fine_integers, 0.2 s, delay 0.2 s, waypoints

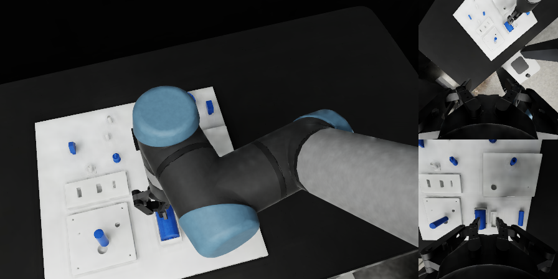R 421 -28 68, 0 0 -100, -4 -100 0, 41. L 326 249 324, 1 1 -100, -69 -73 -2, 85. Camera 149 6 757, 48 -16 -86, -30 -95 1
42091,-2779,6807,-31375,557,-72,4058,32554,24921,32398,-29046,11552,-27,8493

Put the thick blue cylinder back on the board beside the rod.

41544,-318,6484,-31391,661,65,4048,32552,24923,32392,-29046,11552,-25,8499
